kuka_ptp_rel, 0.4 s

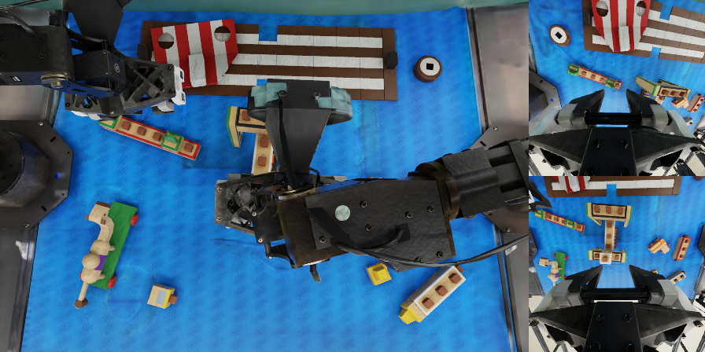R joints 15 21 -25 -14 96 105, -69 -13 220, 25 2 -97, -1 -100 -2, 59. L joints 10 -17 34 9 63 -88, 80 180 156, 17 -15 -97, 6 -98 17, 43. Camera -138 9 678, 20 0 -98, 1 -100 0

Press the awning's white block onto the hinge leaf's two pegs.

R: PTP_REL {A1 1.35, A2 -9.24, A3 14.66, A4 -0.47, A5 -6.90, A6 -3.49}
R: GRIP(59.9)
L: PTP_REL {A1 5.65, A2 10.64, A3 -5.37, A4 3.76, A5 -1.12, A6 1.15}
L: GRIP(42.8)
